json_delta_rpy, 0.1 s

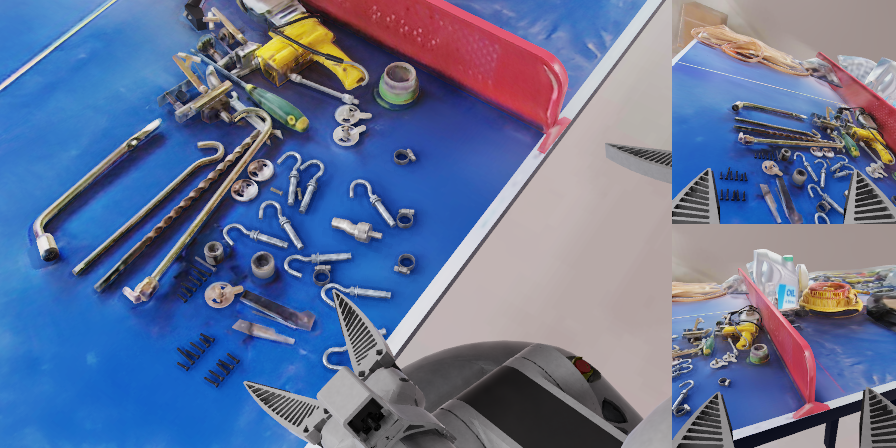R 352 -258 200, 93 1 -37, 1 -100 1, 119. L 356 259 193, 93 0 -37, 13 -94 32, 119. Camera -38 482 1055, 47 -33 -82, -57 -82 0

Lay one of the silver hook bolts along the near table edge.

{"right": {"position": {"x": 10.2, "y": 7.7, "z": -1.2}, "rotation": {"roll": -1.4, "pitch": 1.1, "yaw": 2.7}, "grip": 0.65}}
